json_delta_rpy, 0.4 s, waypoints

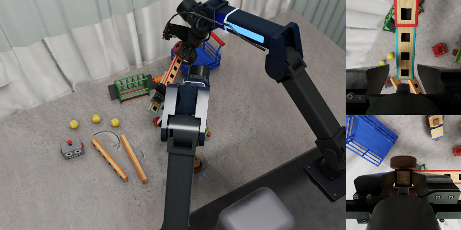R 561 -123 204, 37 8 -93, -61 77 -17, 31. L 450 49 161, 65 37 -66, -44 -53 -73, 48. Camera -169 354 1037, 51 -29 -81, -51 -86 -1

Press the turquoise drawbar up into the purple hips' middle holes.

{"right": {"position": {"x": 0.0, "y": 0.0, "z": -0.2}, "grip": 0.00}, "left": {"position": {"x": 9.2, "y": 3.1, "z": -13.9}, "rotation": {"roll": -0.5, "pitch": 0.4, "yaw": -0.3}, "grip": 0.57}}
